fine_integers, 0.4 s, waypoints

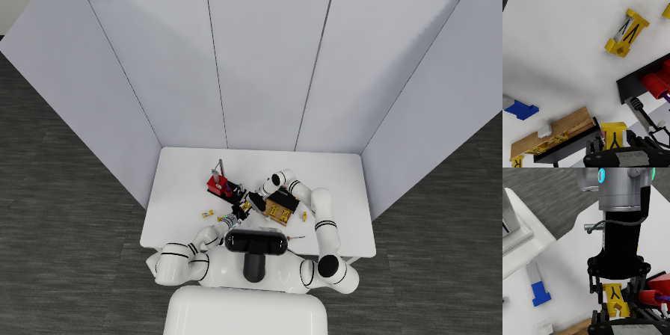R 376 44 129, -1 42 -91, 65 69 31, 36. L 363 69 105, 68 -35 -64, 65 70 31, 45. Camera -151 -2 1458, 48 3 -88, 7 -100 0
37612,4442,12851,-10116,-27435,-5925,3590,36270,6892,10532,9753,20476,-351,4456

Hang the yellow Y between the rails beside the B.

37699,4071,13313,-10144,-27479,-5922,2374,35683,7132,10999,9756,20479,-358,4564
